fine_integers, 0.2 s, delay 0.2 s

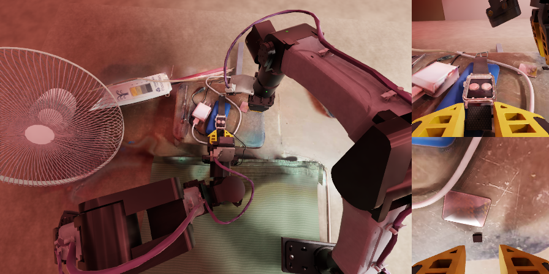R 422 -114 25, 2 0 -100, 100 -9 2, 23. L 306 -12 26, 99 7 -9, 7 -100 -1, 20. Camera 153 1 544, 26 5 -96, 11 -99 -3
42203,-11440,2533,23096,21085,215,2340,30618,-1206,2624,-22761,-644,-20792,1997

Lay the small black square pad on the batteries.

41742,-11713,1061,23133,21215,-347,2230,30632,-1212,2628,-22761,-628,-20785,1518
